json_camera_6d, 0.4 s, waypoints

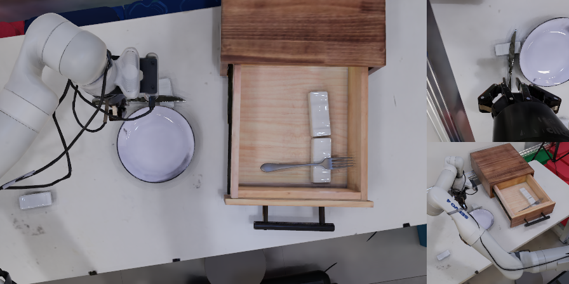R -207 -106 961, 0 7 100, 4 100 -7, 34. Camera 1003, 0 -7 -100
{"arm": {"position": [-0.207, -0.106, 0.961], "rotation": [0.999, -0.037, 0.002, 0.037, 0.997, -0.065], "gripper": 0.034}}

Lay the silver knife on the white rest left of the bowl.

{"arm": {"position": [-0.208, -0.102, 0.996], "rotation": [0.999, -0.037, 0.001, 0.037, 0.997, -0.068], "gripper": 0.034}}
